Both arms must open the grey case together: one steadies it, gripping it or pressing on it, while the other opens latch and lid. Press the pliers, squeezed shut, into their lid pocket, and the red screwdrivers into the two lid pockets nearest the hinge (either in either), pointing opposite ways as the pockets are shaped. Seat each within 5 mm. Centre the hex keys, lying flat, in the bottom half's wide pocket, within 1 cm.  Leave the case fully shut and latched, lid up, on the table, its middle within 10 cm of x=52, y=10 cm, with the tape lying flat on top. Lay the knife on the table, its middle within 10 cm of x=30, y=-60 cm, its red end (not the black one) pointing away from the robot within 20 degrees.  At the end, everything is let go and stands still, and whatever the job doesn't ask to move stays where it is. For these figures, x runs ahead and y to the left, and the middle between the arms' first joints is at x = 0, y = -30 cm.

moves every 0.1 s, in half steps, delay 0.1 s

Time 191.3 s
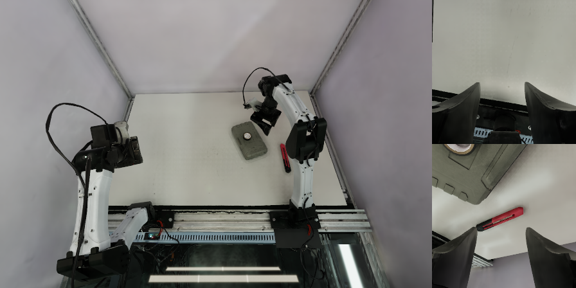C559 R556682380492600496551507586062 L412662332488582555598500522055

R478510517508382545500
R472508518510382544500
R467518520515390544500
R464526520517396545500
R465538507508428536500
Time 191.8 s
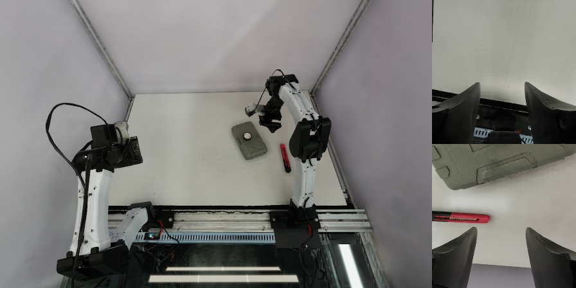C559 R558684384479597492490506599062 L412662332488582555598500522055

R467538501504456528500
R466524498501476522500
R466508498500486519500
R467496501501490517500
R467496496499492516500
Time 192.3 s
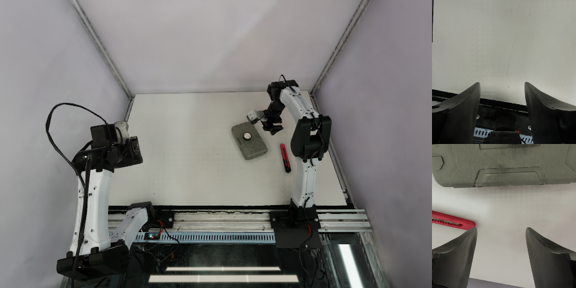C559 R558690385475596489469503595062 L412662332488582555598500522055

R469496493498494515500
R469494493497494517500
R470496491498494515500
R475496491497496512500
R484496492498496508500
